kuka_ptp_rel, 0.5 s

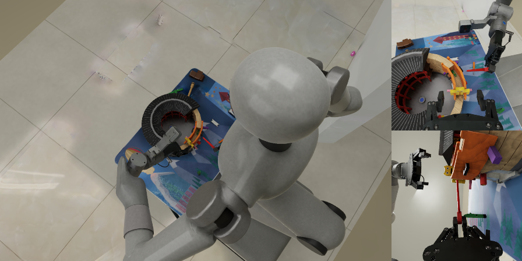R joints -22 25 -40 -63 75 2 58, 157 -29 106, 49 87 -8, 12 -16 -98, 7. L joints -28 48 66 -91 -18 -1 -53, 273 53 190, -15 -78 -61, -98 18 2, 61. Camera 14 285 1431, 19 -23 -95, -78 -63 0

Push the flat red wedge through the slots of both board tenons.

R: PTP_REL {A1 0.01, A2 -10.93, A3 -0.17, A4 5.87, A5 3.94, A6 -0.50, A7 0.14}
R: GRIP(0.0)
L: GRIP(60.4)
